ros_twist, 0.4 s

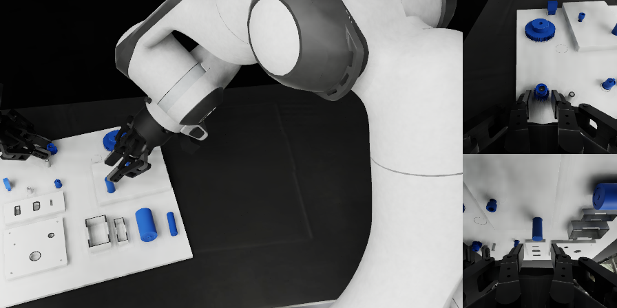R 489 125 88, -10 70 -71, -99 -14 0, 36. L 623 294 28, 4 -71 -71, -100 -6 1, 27. Camera -200 -7 858, 66 -9 -74, -14 -99 0

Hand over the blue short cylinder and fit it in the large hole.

right_twist: {linear: {x: -0.003, y: 0.018, z: -0.037}, angular: {x: 0.00, y: 0.00, z: 0.00}}
right_gripper: {position: 0.036}
left_twist: {linear: {x: -0.002, y: 0.013, z: 0.033}, angular: {x: 0.00, y: 0.00, z: 0.00}}
left_gripper: {position: 0.032}
